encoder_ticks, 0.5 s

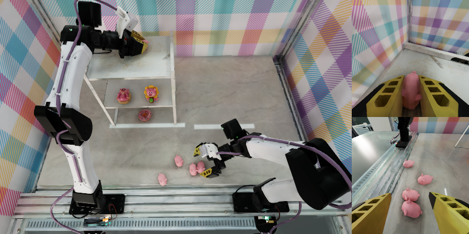R joints 26 81 26 -16 -60 -68, 135 -82 66, -23 85 -48, 97 25 -2, 72. L joints -7 119 134 -58 55 34, 480 115 354, 33 -86 -40, -92 -38 6, 23. Camera -107 1 854, 50 1 -87, -1 -100 -1
2341,2965,2340,1862,1368,1274,72,1973,3400,3572,1390,2669,2438,23

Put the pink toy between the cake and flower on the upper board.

2341,2965,2340,1862,1368,1274,72,1970,3418,3590,1396,2682,2464,20
